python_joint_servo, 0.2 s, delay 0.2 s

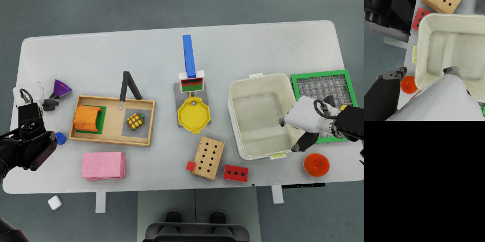R joints 122 -62 -51 105 -91 12 14, 341 -262 132, -18 9 -98, 95 28 -15, 60, tips 42 85 228, 50 164 224, 11 109 168, -6 123 161, -22 138 155. L joints -69 42 28 -61 63 17 31, 505 490 5, 33 6 -94, 58 77 26, 52, tips -45 85 231, -54 157 229, -16 105 170, 1 120 164, 17 134 159. Camera 160 -10 869, 29 5 -96, 1 -100 -5
right.servo_j([2.131, -1.080, -0.890, 1.838, -1.587, 0.203, 0.251])
right.gripper.move(0.060)
right.move_thumb(0.042, 0.085, 0.228)
right.move_index(0.050, 0.164, 0.224)
right.move_middle(0.011, 0.109, 0.168)
right.move_ring(-0.006, 0.123, 0.161)
right.move_little(-0.022, 0.138, 0.155)
left.servo_j([-1.202, 0.740, 0.485, -1.060, 1.103, 0.291, 0.549])
left.gripper.move(0.052)
left.move_thumb(-0.045, 0.085, 0.231)
left.move_index(-0.054, 0.157, 0.229)
left.move_middle(-0.016, 0.105, 0.170)
left.move_ring(0.001, 0.120, 0.164)
left.move_little(0.017, 0.134, 0.159)

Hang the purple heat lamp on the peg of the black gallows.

right.move_thumb(0.042, 0.084, 0.228)
left.servo_j([-1.160, 0.683, 0.465, -0.999, 1.072, 0.324, 0.585])
